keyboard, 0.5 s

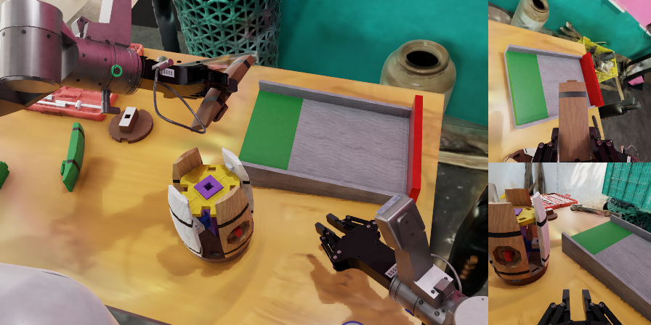R 76 648 386, -61 25 75, 78 0 63, 16. L -73 477 513, 70 61 37, 71 -60 -37, 37. Camera 725, -6 78 62, 100 8 0

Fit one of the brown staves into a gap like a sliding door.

R> x1 L> a22 r10 w59 k8 q14 l10 x37
